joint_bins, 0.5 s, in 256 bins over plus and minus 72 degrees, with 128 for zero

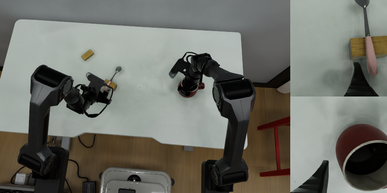R joints 11 131 -75 -3 39 -45, 375 -213 94, -1 1 -100, 86 -51 -1, 100. L joints -20 135 -36 2 -43 4, 338 166 48, 58 -29 -76, -44 -90 0, 39. Camera -26 -32 1151, 30 1 -95, 7 -100 1

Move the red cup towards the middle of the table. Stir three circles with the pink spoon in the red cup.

128 129 129 128 126 128 255 128 130 126 128 128 128 97
